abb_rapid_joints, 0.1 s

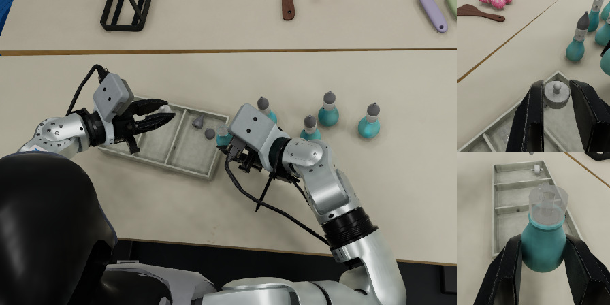R joints -22 -44 9 -19 32 30 45, 283 -72 87, 41 83 -37, 89 -45 -1, 28. L joints -43 36 -10 -23 -28 57 -36, 323 30 124, 47 -77 -44, -85 -52 1, 19. Camera -8 -203 742, 37 18 -91, 4 -98 -18
T_ROB_R: MoveAbsJ [-21.8,-44.3,9.0,-18.8,31.9,29.7,45.1], vmax, fine, tool0;
T_ROB_R: g_MoveTo 27.9;
T_ROB_L: MoveAbsJ [-42.9,36.2,-10.3,-23.3,-27.7,57.4,-36.1], vmax, fine, tool0;
T_ROB_L: g_MoveTo 18.8;

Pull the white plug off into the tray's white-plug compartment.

T_ROB_R: g_MoveTo 0.0;
T_ROB_L: MoveAbsJ [-37.7,39.9,-7.6,-7.8,-22.4,42.0,-40.4], vmax, fine, tool0;
T_ROB_L: g_MoveTo 0.0;
